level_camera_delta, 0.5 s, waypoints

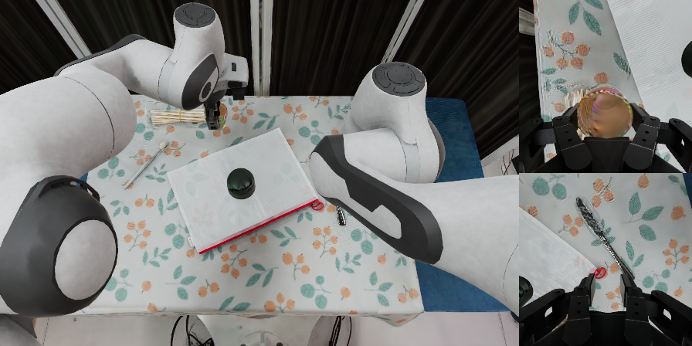R 188 706 291, 1 100 0, 89 -1 -46, 30. L -115 766 478, -2 100 2, 4 2 -100, 54. Camera 873, 0 93 38, 100 0 0

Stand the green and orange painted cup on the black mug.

R500500500500500500501 L535428403497500498460
